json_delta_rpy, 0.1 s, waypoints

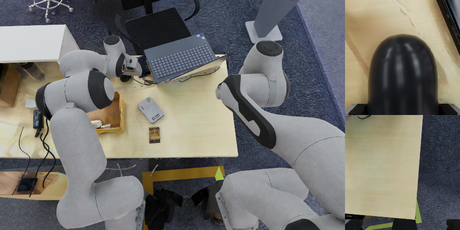R 330 -249 300, -2 1 -100, 1 -100 -1, 78. L 661 248 17, 0 0 -100, -20 -98 0, 62. Camera -45 35 1057, 40 -3 -92, -8 -100 0

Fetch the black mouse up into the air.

{"left": {"position": {"x": -0.9, "y": -0.3, "z": 2.3}, "rotation": {"roll": -0.2, "pitch": 0.1, "yaw": 0.0}, "grip": 0.81}}
